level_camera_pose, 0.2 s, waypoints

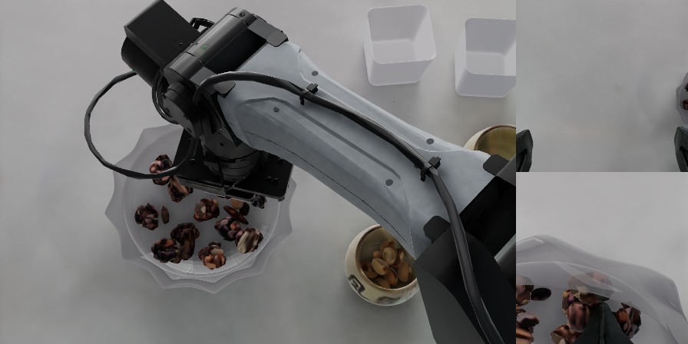R -18 740 239, 1 100 -3, 97 -2 -24, 0. L -315 466 213, 0 89 46, 100 1 0, 98. Camera 772, 0 95 32, 100 0 0
R495685310501600497597498476000 L421617303500589546600501500098

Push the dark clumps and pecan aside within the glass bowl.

R496685310502600497597497476032
